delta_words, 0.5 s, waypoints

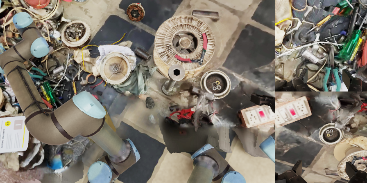R 475 868 186, 2 88 47, -100 -1 7, 87. L -537 1097 433, -10 97 -21, -44 -24 -86, 70. Camera 1280, -3 97 23, 100 4 0

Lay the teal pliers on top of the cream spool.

L left 72 down 46 near 10 tipnear 1 ccw 5 tipleft 1 open 1
